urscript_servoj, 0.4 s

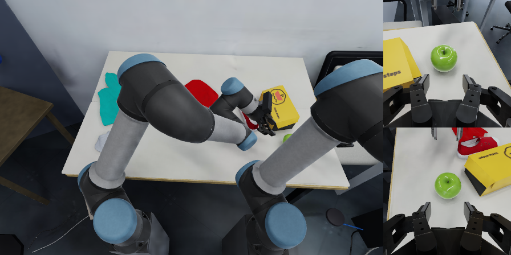R joints -247 -73 107 -89 -68 -152, 367 -523 142, 14 65 -75, 98 -20 0, 52. L joints -233 -54 104 -174 -125 36, 411 -312 128, -19 -71 -68, -98 21 6, 53. Camera -125 20 953, 54 1 -84, 3 -100 0
servoj([-4.3044, -1.2715, 1.8718, -1.5460, -1.1802, -2.6572]) # right
rq_move(99) # right
servoj([-4.0701, -0.9385, 1.8190, -3.0370, -2.1880, 0.6341]) # left
rq_move(97) # left

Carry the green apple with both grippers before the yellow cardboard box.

servoj([-4.3090, -1.3267, 1.8093, -1.4337, -1.1849, -2.6587]) # right
rq_move(0) # right
servoj([-4.0648, -1.0291, 1.8048, -2.9363, -2.1879, 0.6433]) # left
rq_move(1) # left
